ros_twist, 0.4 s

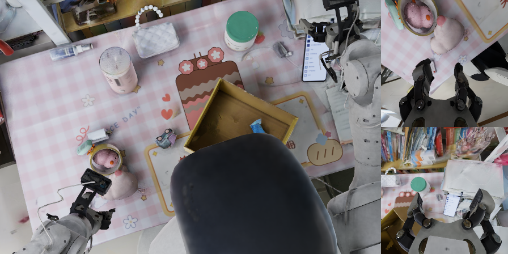R 456 -424 255, 82 -6 -57, -8 -100 -1, 120. L 208 264 102, 24 -27 -93, -71 -70 2, 52. Camera 135 40 1337, 15 -6 -99, -34 -94 0

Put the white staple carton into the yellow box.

right_twist: {linear: {x: 0.000, y: 0.000, z: 0.000}, angular: {x: 0.00, y: 0.00, z: 0.00}}
right_gripper: {position: 0.120}
left_twist: {linear: {x: -0.017, y: 0.145, z: -0.036}, angular: {x: 0.07, y: 0.05, z: 0.27}}
left_gripper: {position: 0.053}
